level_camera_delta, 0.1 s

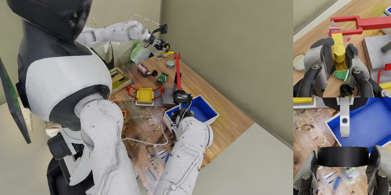R 172 650 358, 4 71 71, 100 1 -7, 79. L 145 630 859, 88 45 -19, -19 -4 -98, 16. Camera 919, 0 81 58, 100 0 0

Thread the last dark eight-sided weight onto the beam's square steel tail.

R503492506501500499460 L496509504500499503495
